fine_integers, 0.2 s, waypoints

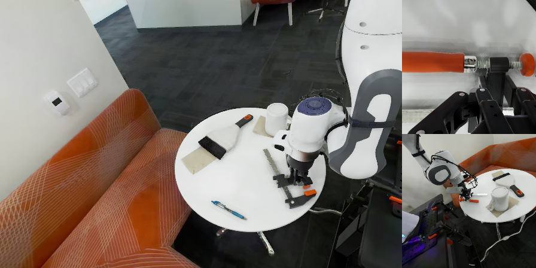R 394 103 17, 0 1 -100, -67 74 0, 25. Camera 354 528 718, 50 -48 -72, -82 -54 -20
39438,10321,1693,-11271,29274,57,2496

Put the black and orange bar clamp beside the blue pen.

39127,10275,1740,-11112,29384,29,30
